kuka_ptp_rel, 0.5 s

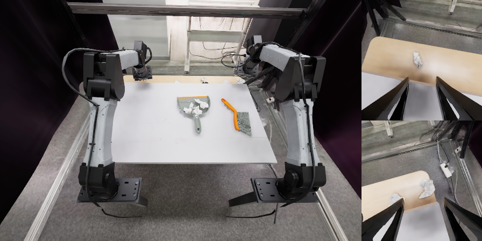R joints 2 149 134 -46 9 14, 618 -312 50, 49 -13 -86, -25 -97 1, 76. L joints -5 146 122 -35 -9 -14, 611 282 28, 52 11 -84, 20 -98 0, 52. Camera -83 65 553, 58 -1 -81, 0 -100 1

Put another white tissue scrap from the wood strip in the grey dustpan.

R: GRIP(77.3)
L: PTP_REL {A1 1.17, A2 2.58, A3 3.36, A4 -1.26, A5 0.29, A6 -0.07}
L: GRIP(52.9)
